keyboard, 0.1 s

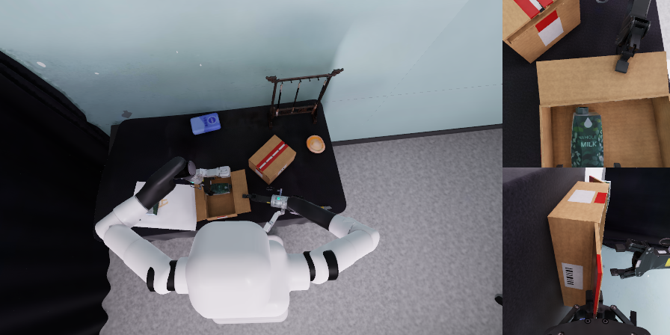R -48 1192 284, -96 19 20, -20 -98 -4, 4. L -204 1156 331, 31 95 3, 8 0 -100, 66. Camera 1264, -1 94 34, 100 1 0

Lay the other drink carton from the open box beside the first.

R> x4 L> d6 f11
